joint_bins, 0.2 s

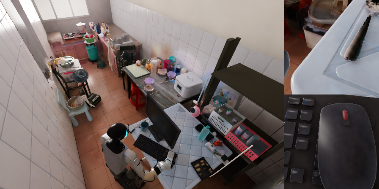R joints -5 -52 -25 6 26 42 44, 273 -351 91, 72 14 -67, 20 -98 0, 83. L joints 0 2 5 -16 -2 14 -5, 321 149 65, 98 -4 -20, -2 -100 7, 83. Camera -290 -469 1364, 58 44 -68, 61 -79 0

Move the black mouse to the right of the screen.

126 122 130 137 127 129 134 255 128 128 128 128 128 128 128 255
